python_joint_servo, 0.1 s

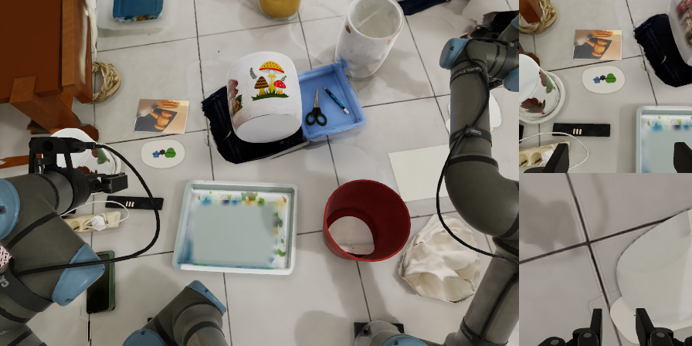R joints -103 -142 -45 -84 91 -7, 769 -614 125, 0 0 -100, -11 -99 0, 32. L joints -46 -55 -109 -86 73 41, 373 369 432, 47 0 -89, -1 -100 0, 88. Camera 147 4 1117, 33 4 -94, 2 -100 -4
right.servo_j([-1.792, -2.476, -0.791, -1.472, 1.581, -0.115])
right.gripper.move(0.032)
left.servo_j([-0.796, -0.954, -1.908, -1.503, 1.268, 0.719])
left.gripper.move(0.088)

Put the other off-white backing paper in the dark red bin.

right.servo_j([-1.807, -2.585, -0.706, -1.450, 1.578, -0.188])
